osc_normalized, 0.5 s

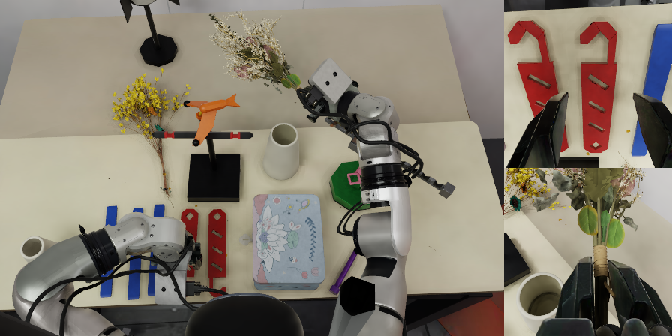R 477 -120 215, 66 57 -49, 72 -67 19, 11. L 212 123 53, 0 0 -100, 6 100 0, 49. Camera -9 -3 864, 46 -2 -89, -5 -100 -1

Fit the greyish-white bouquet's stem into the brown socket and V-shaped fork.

[-0.046, -0.062, 0.001, 0.000, 0.000, 0.000, 1.00, 0.000, 0.000, 0.000, 0.000, 0.000, 0.000, -0.19]
